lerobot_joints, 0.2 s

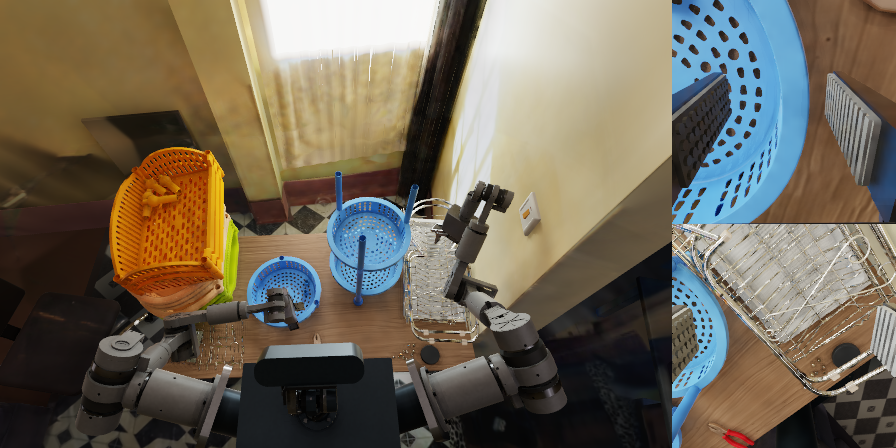R joints -56 94 133 -108 -10 140 16, 452 -409 342, -2 2 -100, -69 -72 0, 81. L joints 49 95 -27 -88 -33 88 -8, 320 131 108, 9 -4 -99, -97 -24 -8, 49. Camera -111 -48 1464, 52 1 -86, -3 -100 -3
{"right_j1.pos": -56.4, "right_j2.pos": 93.7, "right_j3.pos": 132.5, "right_j4.pos": -107.7, "right_j5.pos": -10.0, "right_j6.pos": 140.2, "right_j7.pos": 15.5, "right_grip.pos": 100, "left_j1.pos": 49.1, "left_j2.pos": 95.3, "left_j3.pos": -27.5, "left_j4.pos": -87.7, "left_j5.pos": -32.6, "left_j6.pos": 87.8, "left_j7.pos": -7.7, "left_grip.pos": 61}

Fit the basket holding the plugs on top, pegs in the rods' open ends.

{"right_j1.pos": -56.4, "right_j2.pos": 93.7, "right_j3.pos": 132.5, "right_j4.pos": -107.7, "right_j5.pos": -10.0, "right_j6.pos": 140.2, "right_j7.pos": 15.5, "right_grip.pos": 100, "left_j1.pos": 50.1, "left_j2.pos": 95.8, "left_j3.pos": -24.8, "left_j4.pos": -86.9, "left_j5.pos": -30.1, "left_j6.pos": 89.8, "left_j7.pos": -9.1, "left_grip.pos": 62}
